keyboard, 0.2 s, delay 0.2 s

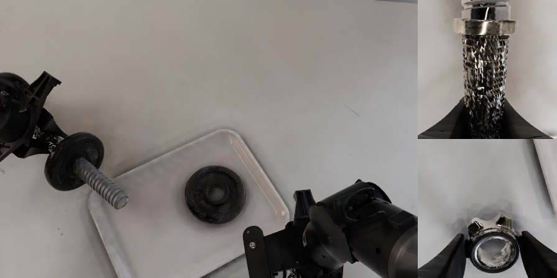R 130 626 146, -2 100 4, -12 -4 99, 46. L -239 595 329, 36 92 17, 58 -36 73, 23. Camera 647, 0 88 48, 100 0 0

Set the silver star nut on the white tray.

R> x12 L> x23
